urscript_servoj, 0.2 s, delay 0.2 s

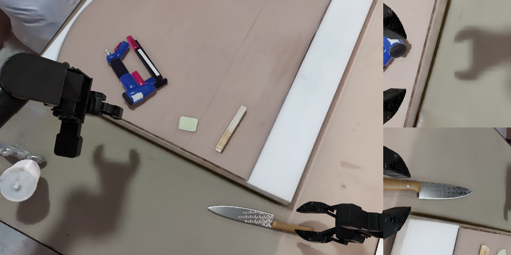R joints -31 -92 67 -113 -34 -7 41, 298 -266 76, 8 67 -73, 100 -9 3, 46. L joints -97 53 -96 -82 -39 -61 -53, 524 289 182, 27 0 -96, 9 100 3, 77. Camera 155 15 1042, 37 3 -93, 9 -100 0
servoj([-0.5429, -1.6057, 1.1679, -1.9787, -0.5977, -0.1270, 0.7078]) # right
rq_move(143) # right
servoj([-1.7007, 0.9311, -1.6741, -1.4293, -0.6788, -1.0574, -0.9328]) # left
rq_move(69) # left

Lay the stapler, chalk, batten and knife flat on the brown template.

servoj([-0.5190, -1.6219, 1.1975, -1.9723, -0.6253, -0.1570, 0.6793]) # right
rq_move(141) # right
